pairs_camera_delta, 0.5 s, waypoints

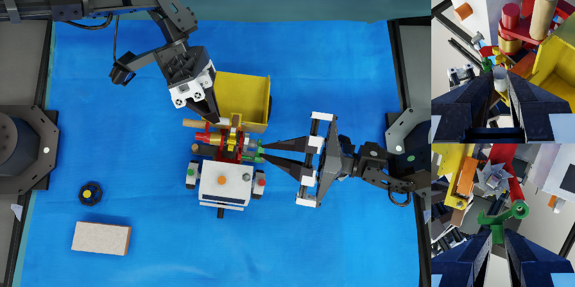R 89 12 502, -95 -17 27, -14 98 12, 10. L -6 -48 512, 38 80 46, 8 -52 85, 11. Camera 657, 1 -23 -97

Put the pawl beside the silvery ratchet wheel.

R: position x=-6 y=-1 z=-1 rotation rx=-0.1 ry=-0.3 rz=+0.1 grip=-10 | L: rotation rx=+0.0 ry=+0.1 rz=+0.0 grip=-11
